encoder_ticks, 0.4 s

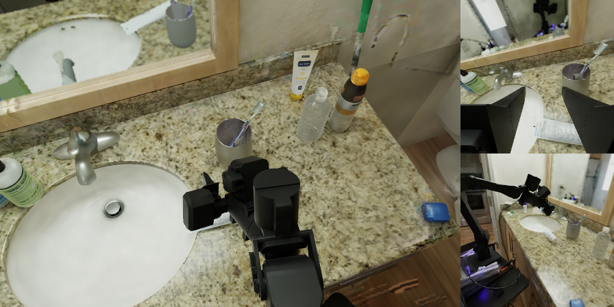R joints -34 75 61 -10 -20 7, 376 -182 205, 90 -19 -39, -31 -92 -26, 49. Camera 146 0 758, 39 -35 -85, -67 -74 -1
1660,2904,2736,1937,1816,2133,49

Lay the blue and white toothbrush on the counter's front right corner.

1633,2936,2720,2006,1805,2159,44
